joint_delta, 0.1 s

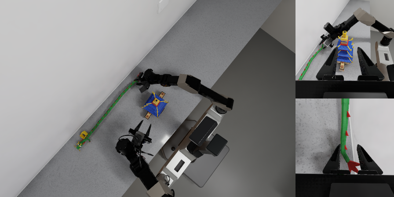R joints 23 145 -115 -3 7 -68, 583 -50 72, 66 49 -57, 71 -14 69, 39. L joints -11 88 -82 22 -62 29, 318 133 365, 26 -93 -26, -96 -27 1, 45. Camera 294 142 1303, 11 -12 -99, -75 -67 0

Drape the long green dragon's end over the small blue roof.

R495547450505504498499 L500500500500500500499
